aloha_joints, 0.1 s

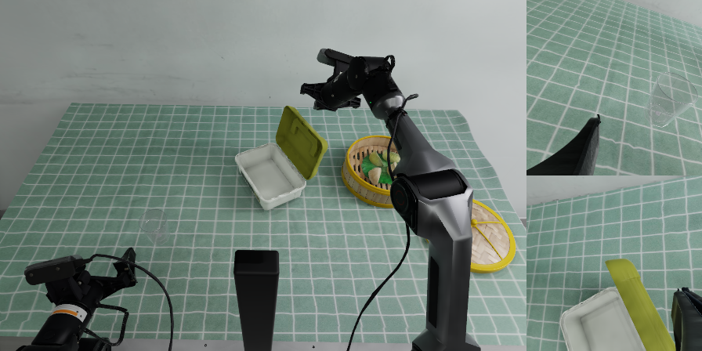R joints 13 126 -129 10 59 14, 557 -133 219, 56 28 -78, 5 -95 -31, 0. L joints 1 0 -1 4 27 -18, 171 307 130, 92 3 -39, 12 -97 22, 100. Camera -128 -4 739, 65 1 -76, 1 -100 1
[0.009, 0.001, -0.012, 0.061, 0.467, -0.310, 1.00, 0.233, 2.190, -2.248, 0.169, 1.031, 0.250, 0.00]

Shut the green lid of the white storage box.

[0.009, 0.001, -0.012, 0.061, 0.467, -0.310, 1.00, 0.200, 2.250, -2.210, 0.224, 1.000, 0.240, 0.00]
